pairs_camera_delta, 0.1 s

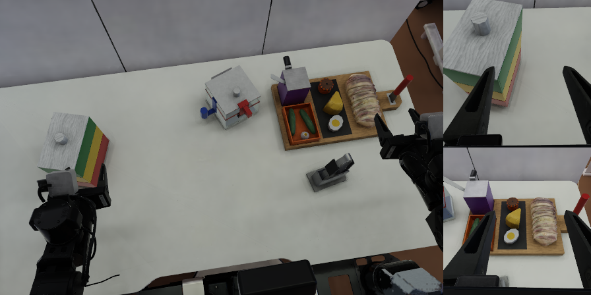R 347 -61 723, -14 -79 59, 99 -13 5, 69. L -283 50 755, -12 -72 68, 99 -12 5, 69. Camera 922, 0 -33 -95

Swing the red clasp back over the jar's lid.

R: position x=+0 y=+2 z=+9 rotation rx=-2.1 ry=+0.3 rz=-0.1 grip=+1 | L: position x=-4 y=-13 z=-34 rotation rx=+4.2 ry=-0.4 rz=-0.4 grip=+1
